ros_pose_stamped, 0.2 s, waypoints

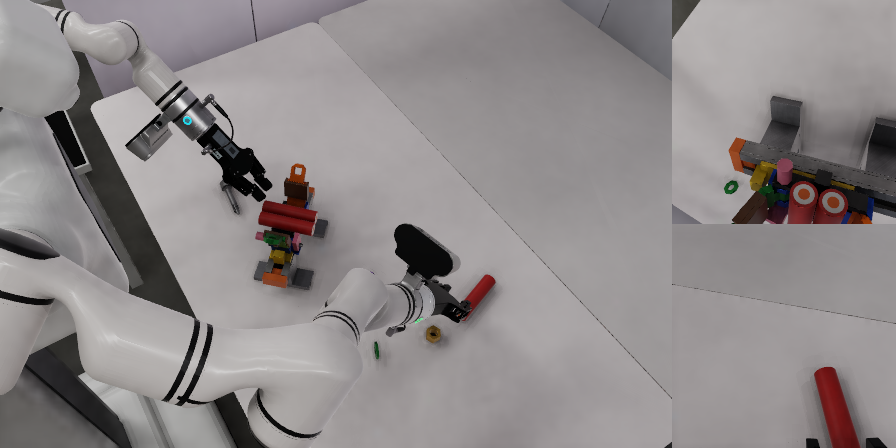R 520 -241 58, 70 8 -71, 20 -98 8, 37. L 325 75 135, 36 -66 -66, 67 67 -31, 28. Camera 115 -540 935, 29 50 -82, 86 -51 0
right_pose: {position: {x: 0.5199, y: -0.2410, z: 0.0584}, orientation: {x: -0.919, y: -0.106, z: -0.380, w: 0.000}}
right_gripper: {position: 0.0367}
left_pose: {position: {x: 0.3252, y: 0.0752, z: 0.1352}, orientation: {x: 0.290, y: 0.863, z: -0.281, w: 0.303}}
left_gripper: {position: 0.0284}

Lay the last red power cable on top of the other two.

right_pose: {position: {x: 0.5205, y: -0.2458, z: 0.0537}, orientation: {x: -0.922, y: -0.078, z: -0.379, w: 0.001}}
right_gripper: {position: 0.0374}
left_pose: {position: {x: 0.3252, y: 0.0751, z: 0.1351}, orientation: {x: 0.291, y: 0.863, z: -0.281, w: 0.303}}
left_gripper: {position: 0.0275}
